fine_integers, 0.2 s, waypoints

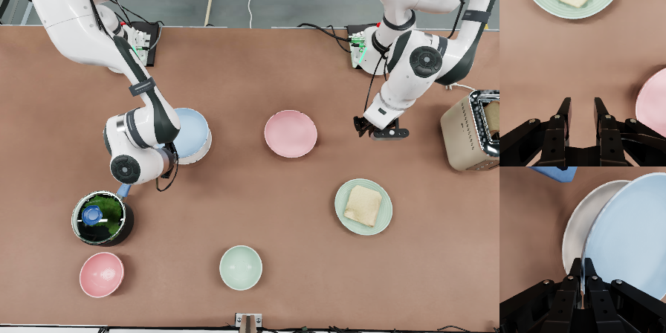R 466 -255 92, -43 6 -90, -89 12 44, 6. L 405 383 176, 0 0 -100, 2 -100 0, 28. Camera 834 9 1055, -33 0 -94, -1 100 0
46595,-25464,9165,18452,-21136,-4931,602,40500,38283,17637,31373,247,5,2816

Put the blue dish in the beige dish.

46653,-25248,8984,18331,-21205,-4886,0,40507,38280,17637,31376,235,13,2797
